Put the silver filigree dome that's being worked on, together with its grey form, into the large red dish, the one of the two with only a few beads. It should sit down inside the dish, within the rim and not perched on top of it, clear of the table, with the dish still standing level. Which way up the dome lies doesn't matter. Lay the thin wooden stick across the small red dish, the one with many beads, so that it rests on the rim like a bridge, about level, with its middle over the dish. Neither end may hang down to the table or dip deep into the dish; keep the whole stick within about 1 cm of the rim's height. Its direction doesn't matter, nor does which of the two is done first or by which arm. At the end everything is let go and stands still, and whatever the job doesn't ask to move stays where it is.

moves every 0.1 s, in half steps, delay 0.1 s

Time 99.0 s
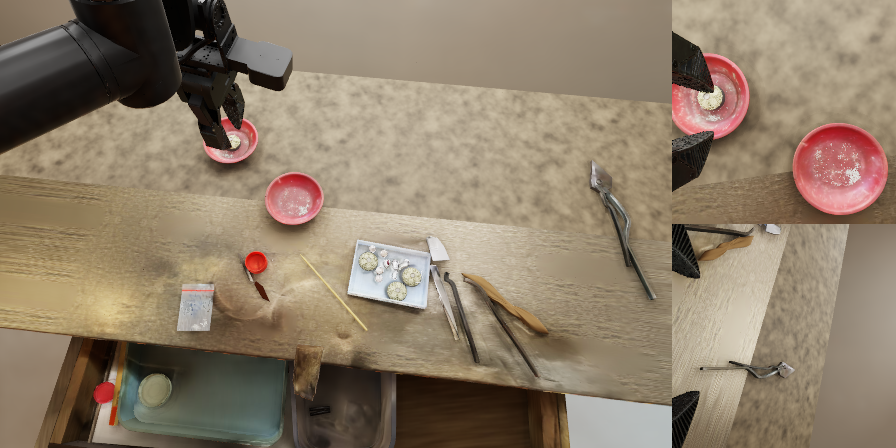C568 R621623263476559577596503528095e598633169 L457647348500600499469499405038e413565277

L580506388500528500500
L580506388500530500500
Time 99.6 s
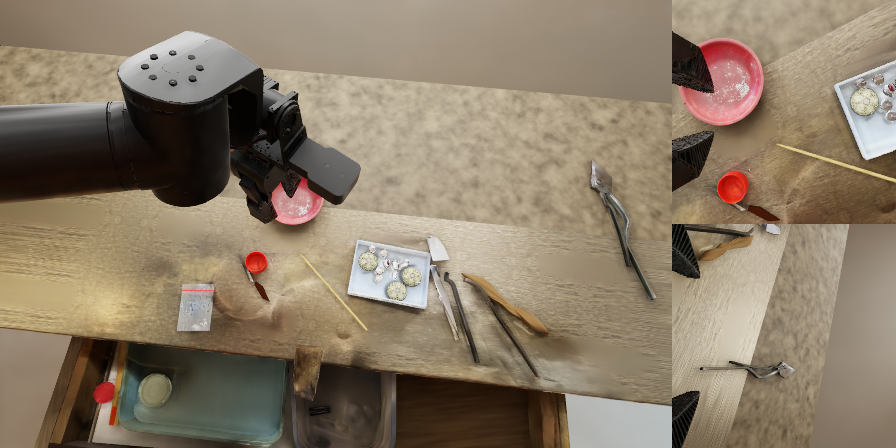C568 R621623263476559577596503528095e598633169 L481649315500600500444500417038e411562275

L580510386500530500500
L578510388500528500500
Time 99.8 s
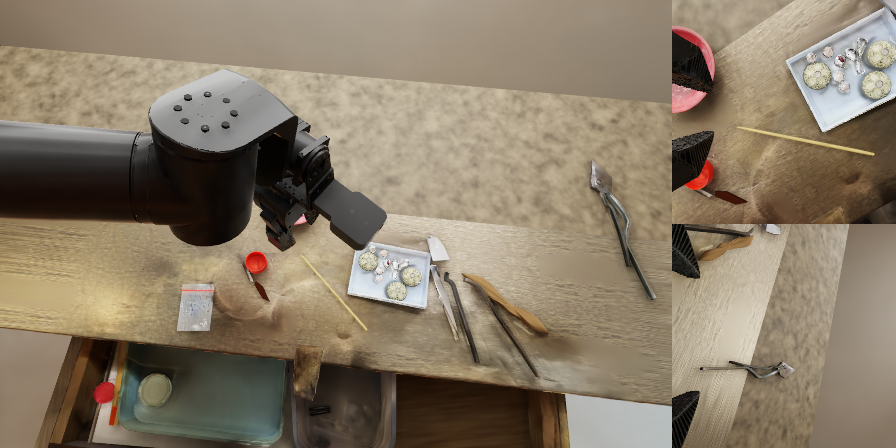C568 R621623263476559577596503528095e598633169 L489650304500600500436500423038e414562277

L562508411500524500500
L547504434500518500500
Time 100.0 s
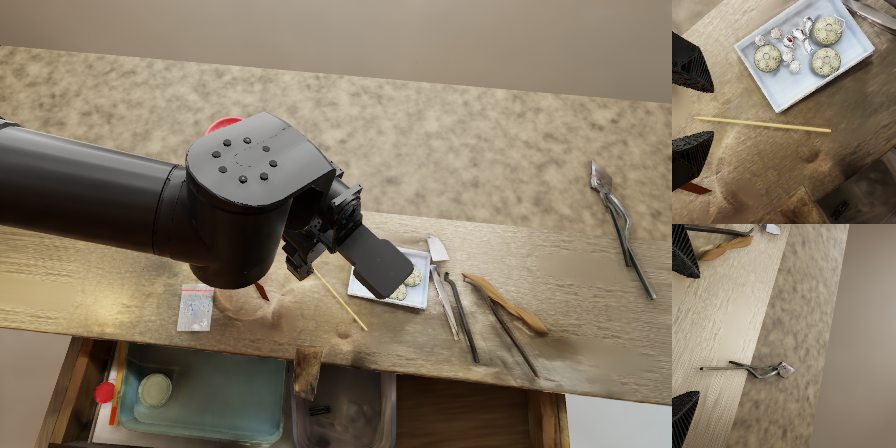C568 R621623263476559577596503528095e598633169 L496651293500600500429500429038e419562280

L524502466500508500500
L509500487
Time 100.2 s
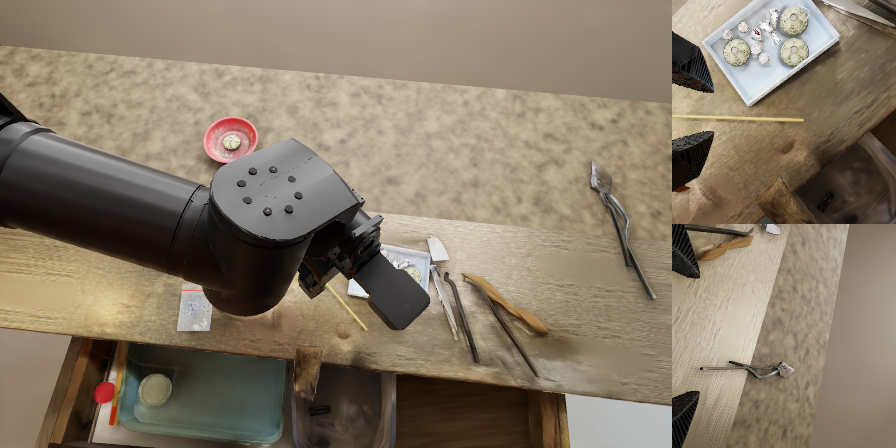C568 R621623263476559577596503528095e598633169 L500651288500600500426500433038e422562281

hold
hold
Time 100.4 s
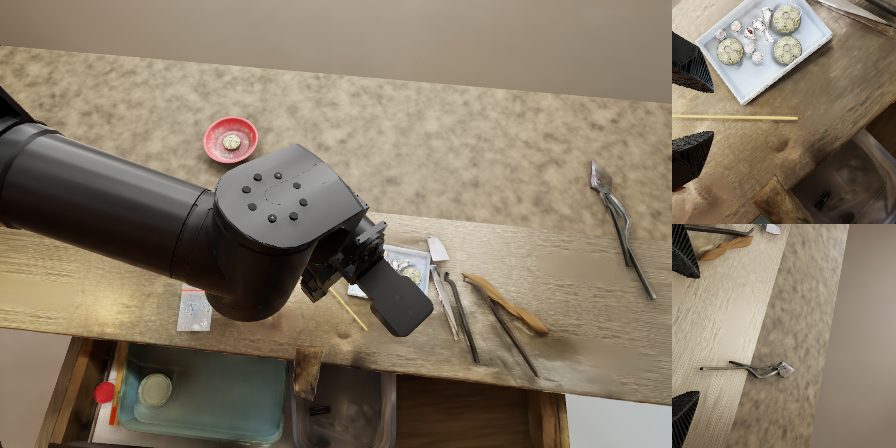C568 R621623263476559577596503528095e598633169 L500651287500600500425500433038e423562282

L494520498500502500493
L484540499500502500493
L482550497498500502487
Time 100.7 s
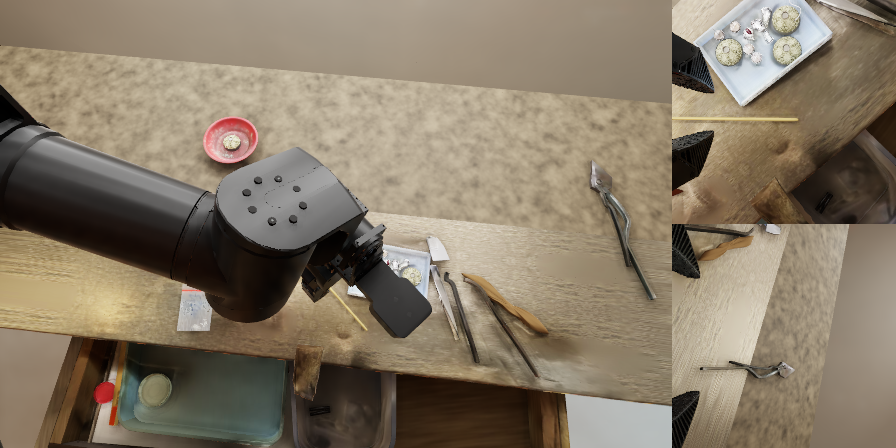C568 R621623263476559577596503528095e598633169 L500654288501600500425501434035e423563282

L490548497498500502490
L498536498500500500492
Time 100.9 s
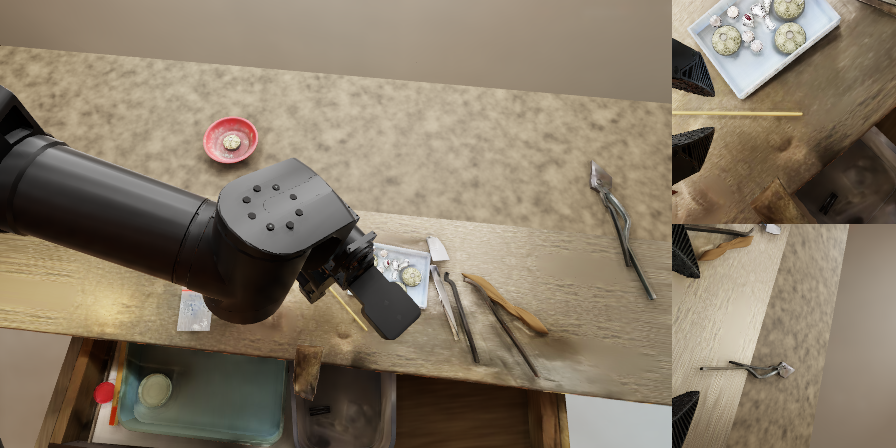C568 R621623263476559577596503528095e598633169 L499658288500600500425500434028e422566282

L498524498
L498512500500500502475
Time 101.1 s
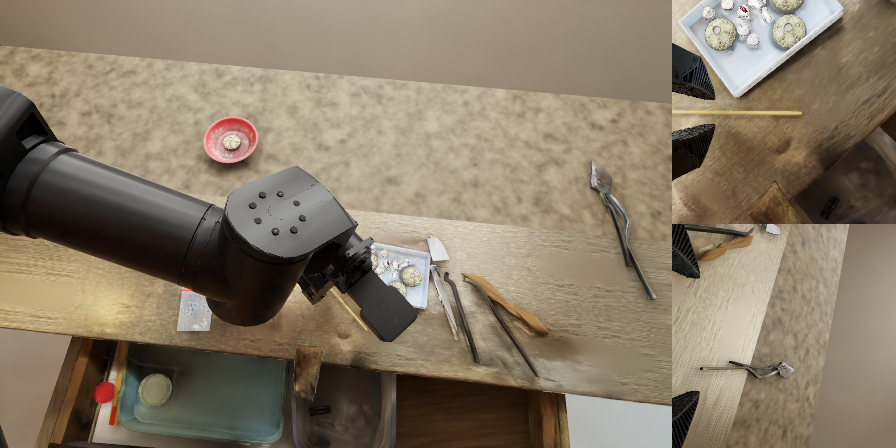C568 R621623263476559577596503528095e598633169 L498662287501600500425501434023e423567282

L498506500500500502476
L500502500500500500485
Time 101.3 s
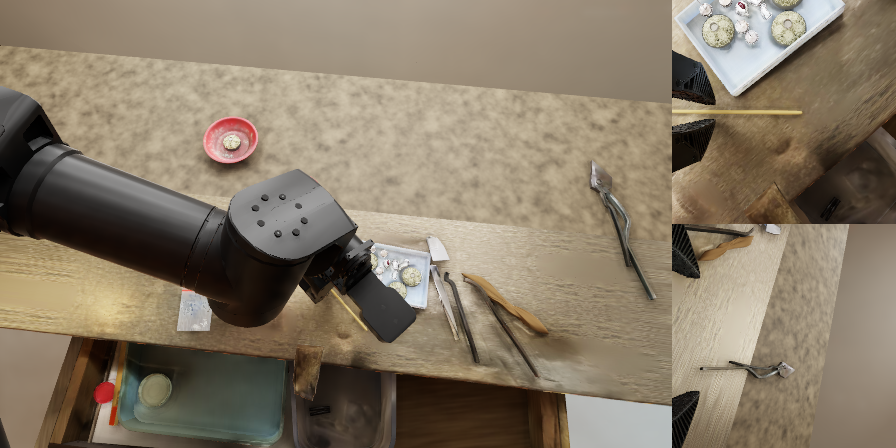C568 R621623263476559577596503528095e598633169 L499662288500600500425501434009e423568282

L496504496
L496504496
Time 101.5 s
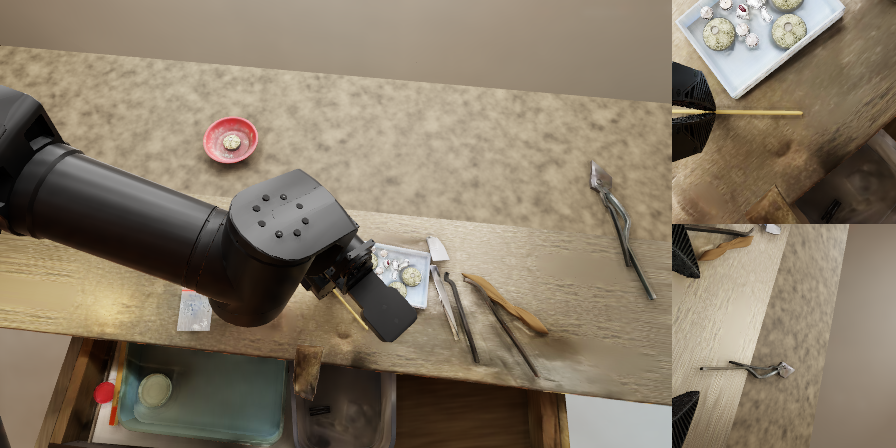C568 R621623263476559577596503528095e598633169 L499662288501600501425501434002e423568282

L496504496
L496504496
L496504496
L496502498
L496502498
L498504496
L498504496
L496502498
L496502498
L498504496
L496476498
L496448498
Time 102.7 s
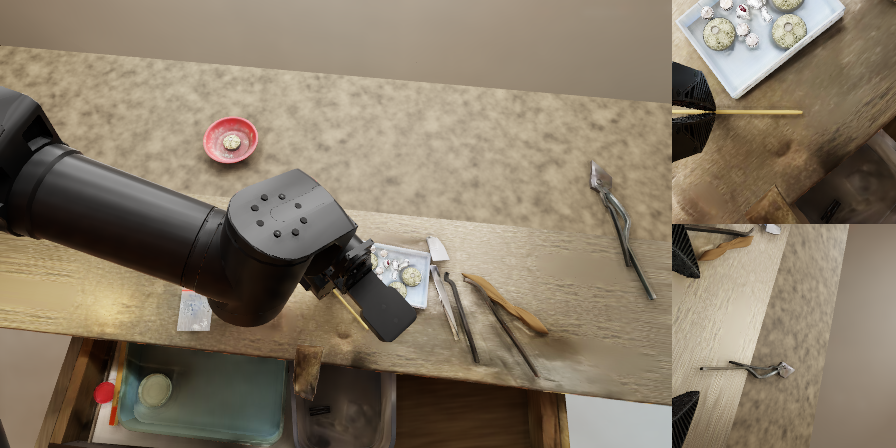C568 R621623263476559577596503528095e598633169 L498662287500600500425500434003e422567282

L499434518
L496438528
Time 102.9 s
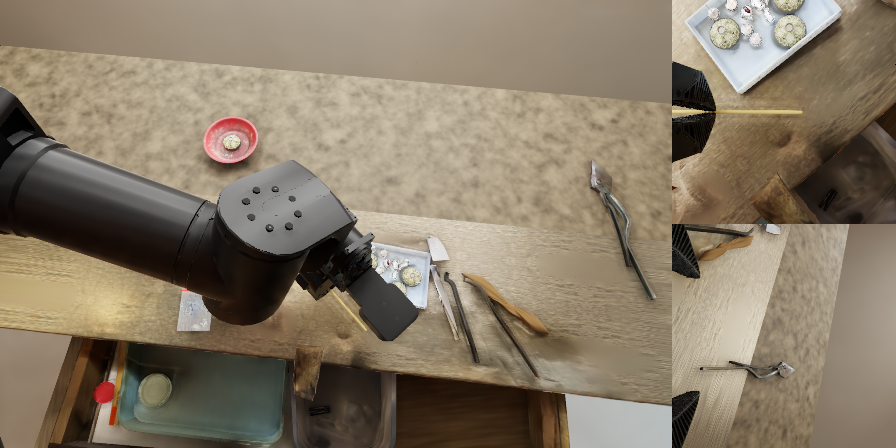C568 R621623263476559577596503528095e598633169 L498655287500600499425499434003e421564281

L496462522
L501484512
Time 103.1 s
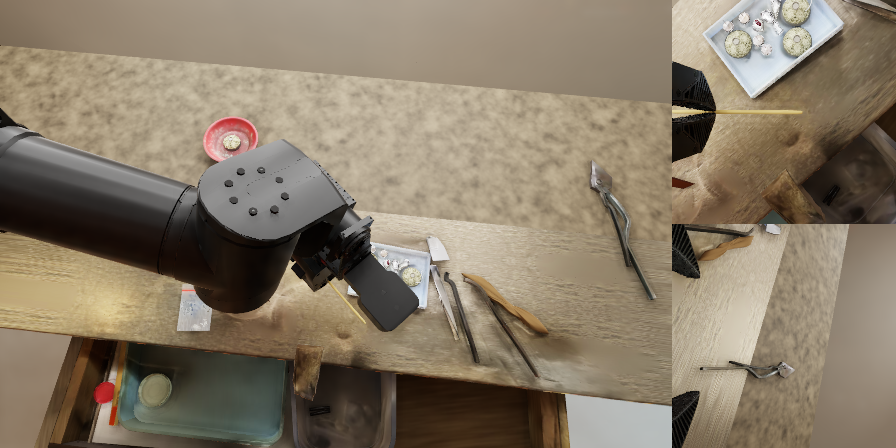C568 R621623263476559577596503528095e598633169 L497651290500600500425500434003e420562280

hold
hold
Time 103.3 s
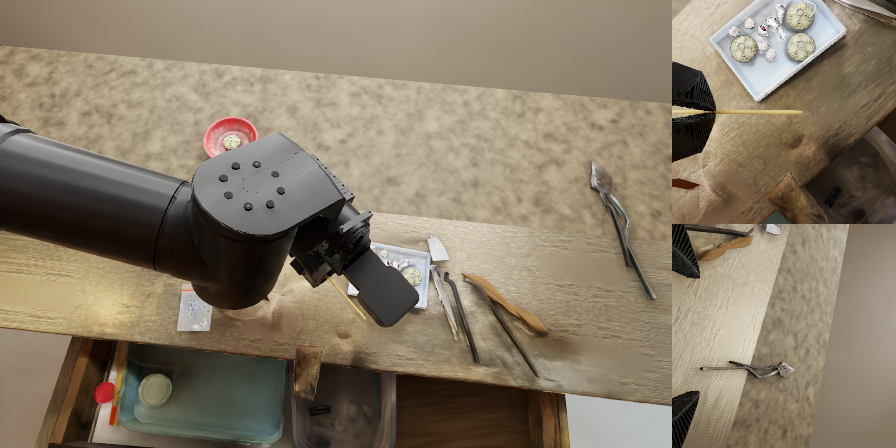C568 R621623263476559577596503528095e598633169 L497651290500600500425500434003e419562280

hold
hold
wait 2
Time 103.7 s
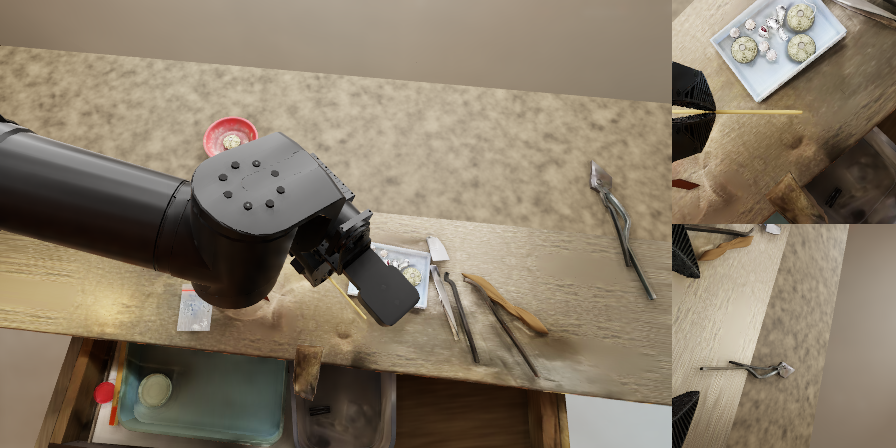C568 R621623263476559577596503528095e598633169 L497650290500600500425500434003e419561280

L488496529
L476492556500502500498
L457494595500500500498
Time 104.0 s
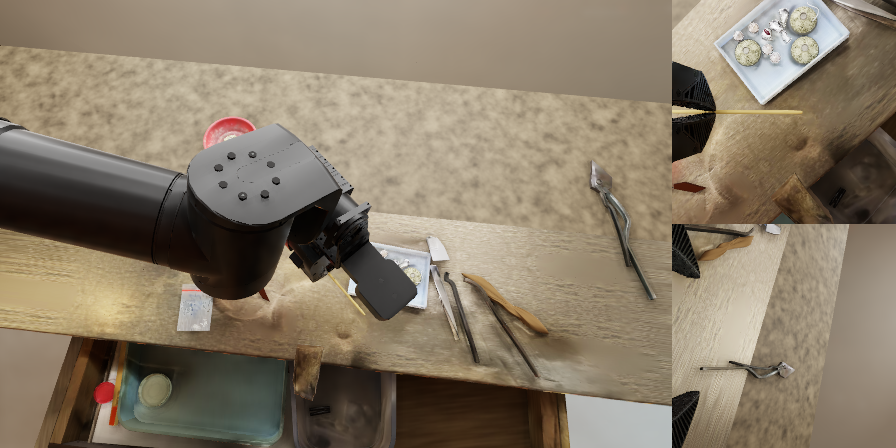C568 R621623263476559577596503528095e598633169 L495649295500600500424500435003e417561279

L449496618500502500498
L445504618
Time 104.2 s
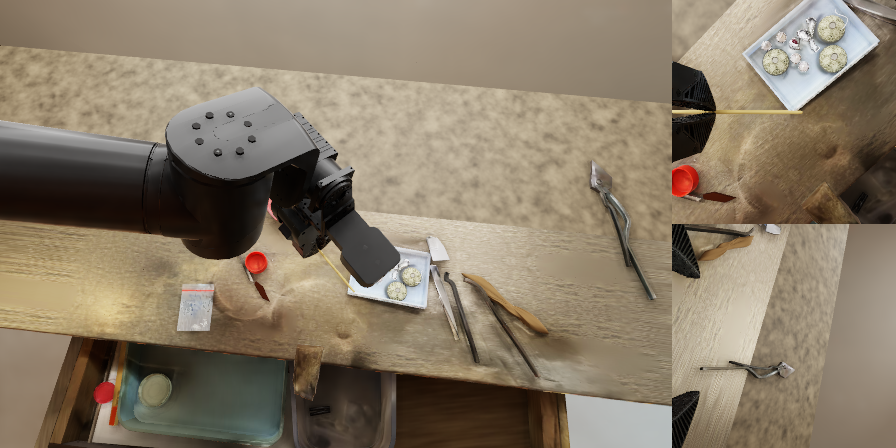C568 R621623263476559577596503528095e598633169 L491649307501600500422500437003e414562277

L450510606500498502498
L460524581
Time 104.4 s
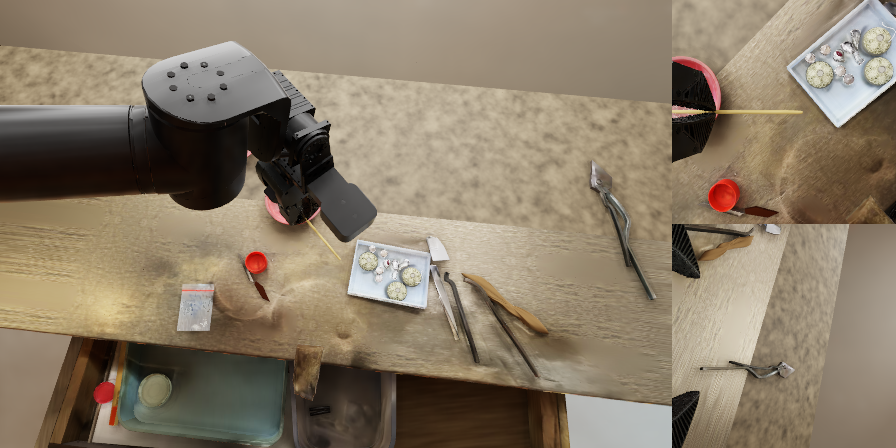C568 R621623263476559577596503528095e598633169 L486649318500600500422500437003e413563277

L471534564500500500498
L484536533
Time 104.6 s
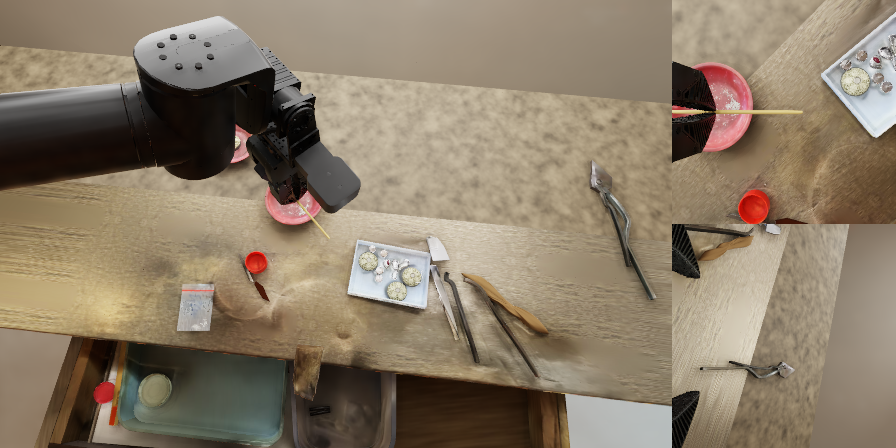C568 R621623263476559577596503528095e598633169 L484651323500600500422500437003e414564277

L491534515
L498520502
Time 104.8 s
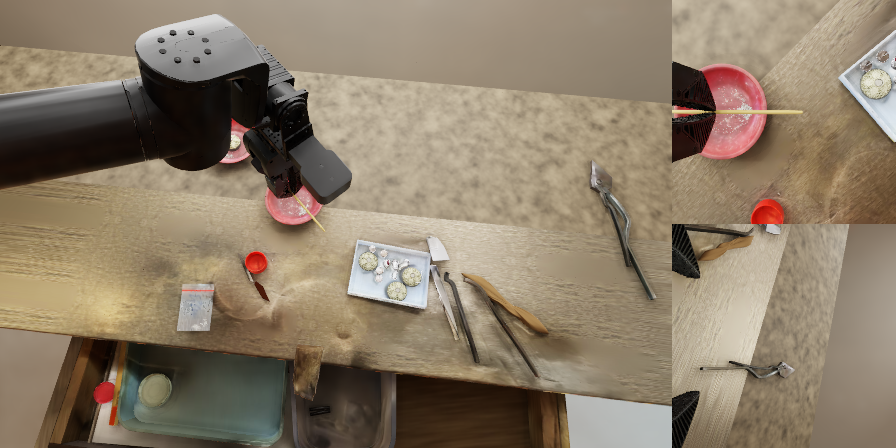C568 R621623263476559577596503528095e598633169 L482655327501600500422501437003e414566278

L498508500
hold
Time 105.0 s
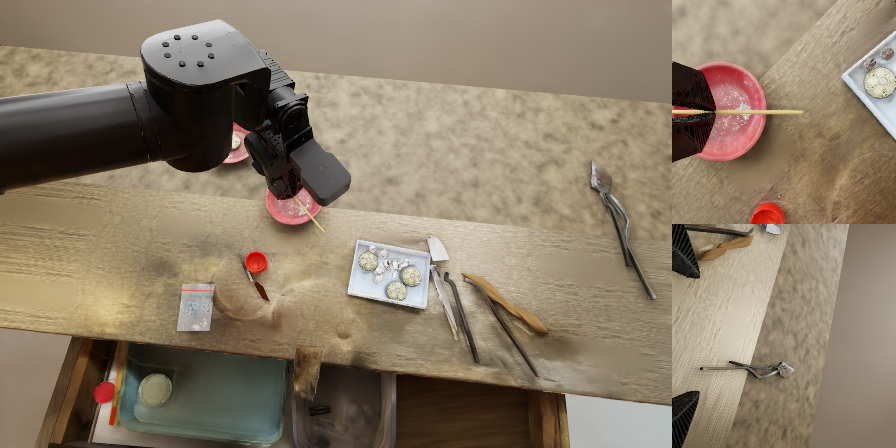C568 R621623263476559577596503528095e598633169 L482656327500600500422500437003e414567278

hold
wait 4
L500502500500500500519
